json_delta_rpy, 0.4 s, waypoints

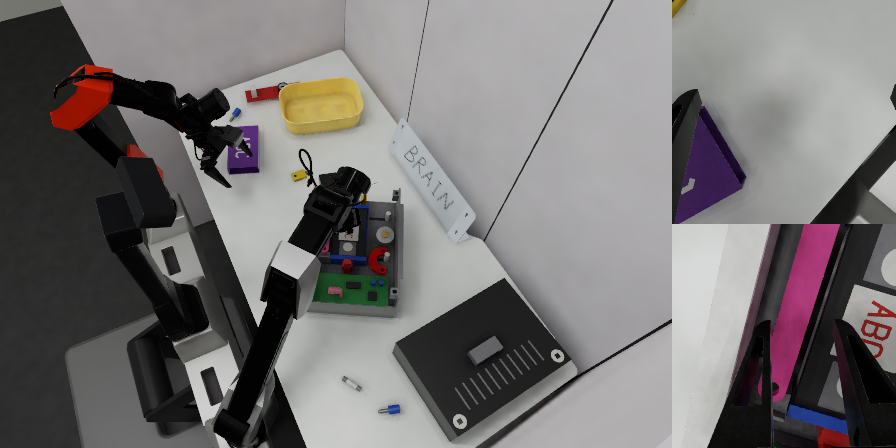R 360 -29 135, 4 47 -88, 97 -23 -8, 30. L 221 233 130, 39 -47 -79, -76 -65 1, 103. Camera 107 -571 1157, 23 45 -86, 90 -45 0

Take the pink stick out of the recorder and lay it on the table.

{"right": {"position": {"x": 6.9, "y": -3.9, "z": -2.3}, "rotation": {"roll": -0.4, "pitch": -0.4, "yaw": -0.7}, "grip": 0.28}, "left": {"position": {"x": -0.1, "y": -0.1, "z": -0.1}}}
